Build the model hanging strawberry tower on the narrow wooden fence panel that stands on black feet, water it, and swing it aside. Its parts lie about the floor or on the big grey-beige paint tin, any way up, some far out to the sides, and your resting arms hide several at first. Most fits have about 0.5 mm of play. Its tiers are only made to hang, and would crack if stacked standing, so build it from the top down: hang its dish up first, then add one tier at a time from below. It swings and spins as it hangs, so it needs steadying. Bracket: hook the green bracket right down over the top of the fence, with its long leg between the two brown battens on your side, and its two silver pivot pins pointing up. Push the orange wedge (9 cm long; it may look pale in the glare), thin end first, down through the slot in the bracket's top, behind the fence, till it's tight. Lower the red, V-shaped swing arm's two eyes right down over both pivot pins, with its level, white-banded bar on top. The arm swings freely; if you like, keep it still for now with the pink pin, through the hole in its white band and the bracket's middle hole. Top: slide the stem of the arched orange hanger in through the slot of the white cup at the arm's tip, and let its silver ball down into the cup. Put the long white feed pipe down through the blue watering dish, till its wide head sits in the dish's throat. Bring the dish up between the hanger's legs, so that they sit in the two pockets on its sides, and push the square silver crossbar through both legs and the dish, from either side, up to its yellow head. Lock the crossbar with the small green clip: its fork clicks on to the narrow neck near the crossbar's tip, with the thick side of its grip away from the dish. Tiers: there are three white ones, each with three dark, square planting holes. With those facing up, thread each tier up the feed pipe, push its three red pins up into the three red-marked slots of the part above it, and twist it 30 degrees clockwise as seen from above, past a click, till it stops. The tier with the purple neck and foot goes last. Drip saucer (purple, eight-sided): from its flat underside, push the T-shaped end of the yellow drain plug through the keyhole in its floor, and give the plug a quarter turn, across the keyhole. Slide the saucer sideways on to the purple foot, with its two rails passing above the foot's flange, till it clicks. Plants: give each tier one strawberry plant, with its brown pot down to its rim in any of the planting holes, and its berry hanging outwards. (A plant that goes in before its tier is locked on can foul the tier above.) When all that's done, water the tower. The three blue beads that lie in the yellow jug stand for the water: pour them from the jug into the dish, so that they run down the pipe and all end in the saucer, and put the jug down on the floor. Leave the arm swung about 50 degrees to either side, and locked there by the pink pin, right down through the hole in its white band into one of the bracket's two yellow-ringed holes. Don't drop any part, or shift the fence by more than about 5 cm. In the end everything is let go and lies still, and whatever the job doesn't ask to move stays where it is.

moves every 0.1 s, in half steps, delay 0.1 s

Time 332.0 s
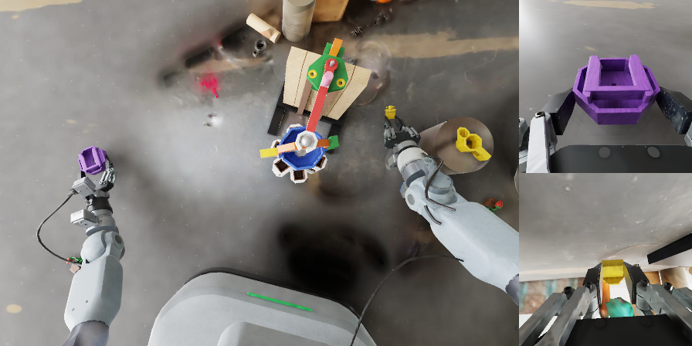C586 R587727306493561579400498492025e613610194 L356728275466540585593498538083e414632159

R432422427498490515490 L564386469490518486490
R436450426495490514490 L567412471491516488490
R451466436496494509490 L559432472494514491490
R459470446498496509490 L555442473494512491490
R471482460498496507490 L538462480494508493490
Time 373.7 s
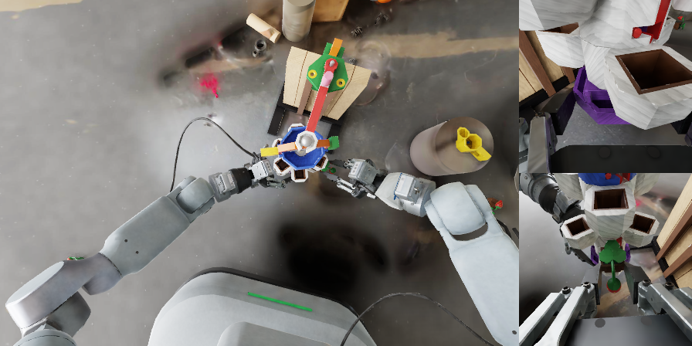C586 R530694266430564532541499591028e613619160 L516715274587535536538501407083e403631196

R480504503
R490506501
R498512499
R500516498
R500516498
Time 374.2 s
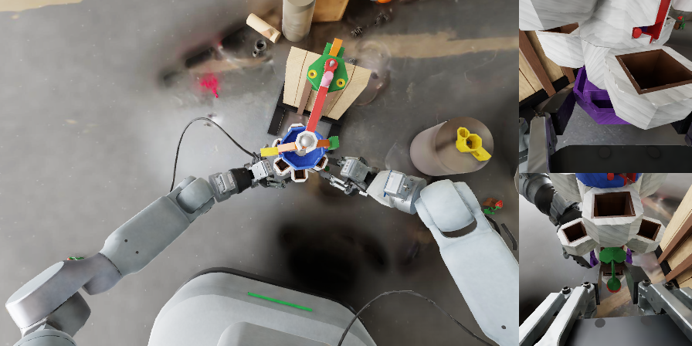C586 R527695267430564532541499591028e611621162 L516715274587535536538501407083e403631196

R500516498
R500516498
R500518498
R500518498
R500512498
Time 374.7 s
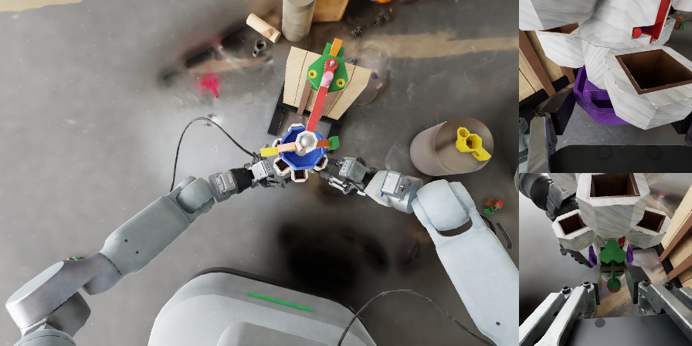C586 R527698267430564532541499591028e610622162 L516715274587535536538501407083e403631196

R500506498
R500504498
R499504496
R499504496
R500504498
R500504498
R499504496
R501504496
R501504496
R501504496
R501504496
R501504496
R499502496498502499514
R500502498498502499514
R499502496500500500512
